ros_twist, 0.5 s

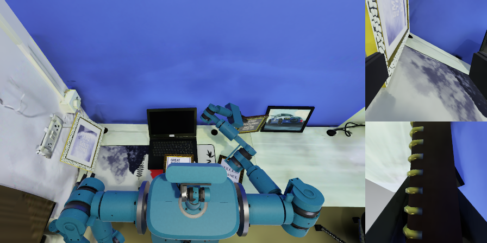R 579 -364 259, 13 -79 -60, 99 11 7, 15. L 239 622 100, 99 -11 -8, -6 -86 51, 71. Camera -108 33 1328, 53 1 -85, 2 -100 1

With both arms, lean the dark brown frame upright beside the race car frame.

right_twist: {linear: {x: 0.054, y: -0.032, z: -0.061}, angular: {x: 0.01, y: -0.07, z: -0.19}}
right_gripper: {position: 0.000}
left_twist: {linear: {x: -0.018, y: 0.078, z: -0.026}, angular: {x: 0.12, y: -0.13, z: 0.19}}
left_gripper: {position: 0.072}
